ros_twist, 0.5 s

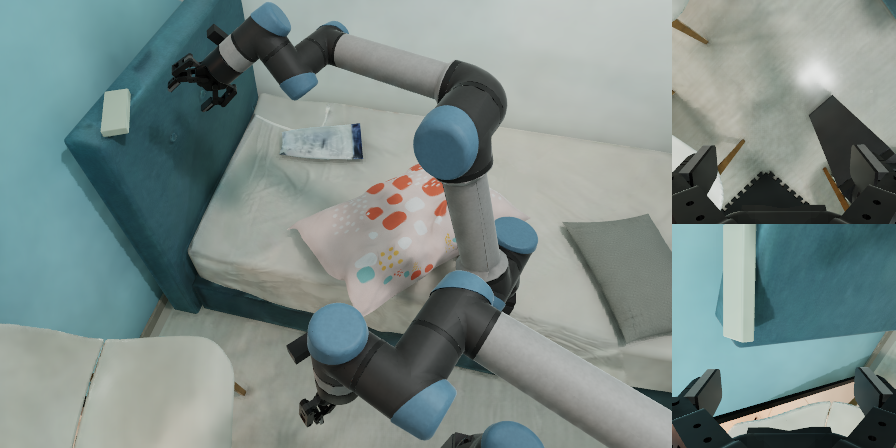R 818 -299 1017, 74 26 -62, -54 -33 -78, 85. L 321 255 866, -3 1 -100, -68 -74 1, 85. Camera 275 479 1679, 14 -59 -80, -97 -23 0

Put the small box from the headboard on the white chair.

right_twist: {linear: {x: 0.130, y: 0.022, z: -0.025}, angular: {x: 0.28, y: -0.29, z: 0.12}}
right_gripper: {position: 0.085}
left_twist: {linear: {x: 0.000, y: 0.000, z: 0.000}, angular: {x: 0.00, y: 0.00, z: 0.00}}
left_gripper: {position: 0.085}
